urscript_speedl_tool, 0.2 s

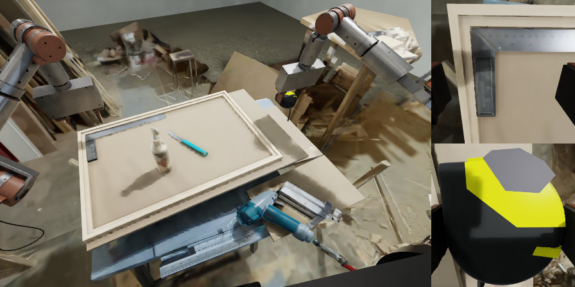R 284 480 666, -6 98 19, 94 -1 33, 69. L -420 457 497, -6 99 10, 90 1 44, 71. Base. Head -11 49. Camera 632, 0 75 66, 100 0 0

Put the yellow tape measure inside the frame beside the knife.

speedl(in_tool([0.010, 0.001, -0.057, -0.01, 0.02, 0.00]), a=5) # right
rq_move(43) # right
speedl(in_tool([0.000, 0.000, 0.000, 0.00, 0.00, 0.00]), a=5) # left
rq_move(0) # left
set_base([0.000, 0.000, 0.00])
set_head([0.00, 0.00])
